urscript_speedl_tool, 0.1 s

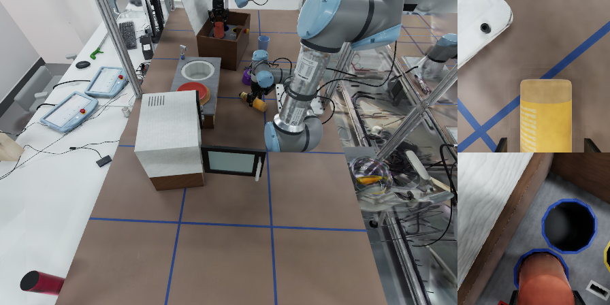R -70 823 1655, 0 100 -2, 97 0 24, 63. L 157 988 1062, 0 100 0, -67 0 -75, 87. Camera 1014, 0 82 58, 100 0 0

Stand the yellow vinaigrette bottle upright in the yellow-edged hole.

speedl(in_tool([0.000, 0.000, 0.000, 0.00, 0.00, 0.00]), a=5) # right
rq_move(187) # right
speedl(in_tool([0.000, 0.000, 0.000, 0.00, 0.00, 0.00]), a=5) # left
rq_move(1) # left
